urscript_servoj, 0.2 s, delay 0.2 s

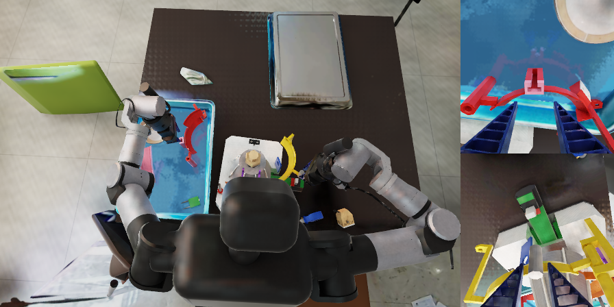R joints -33 -85 23 -129 -89 73 79, 310 -219 224, 11 23 -97, -88 47 1, 31. L joints -56 42 -18 -55 62 93 -19, 482 271 125, 3 -20 -98, 98 19 -1, 46. Camera -47 22 1341, 35 2 -94, 4 -100 -1
servoj([-0.5825, -1.4761, 0.4060, -2.2512, -1.5589, 1.2674, 1.3764]) # right
rq_move(178) # right
servoj([-0.9728, 0.7355, -0.3128, -0.9646, 1.0773, 1.6150, -0.3370]) # left
rq_move(141) # left

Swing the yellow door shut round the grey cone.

servoj([-0.5834, -1.4644, 0.4172, -2.2460, -1.5459, 1.2661, 1.3787]) # right
rq_move(179) # right
rq_move(138) # left
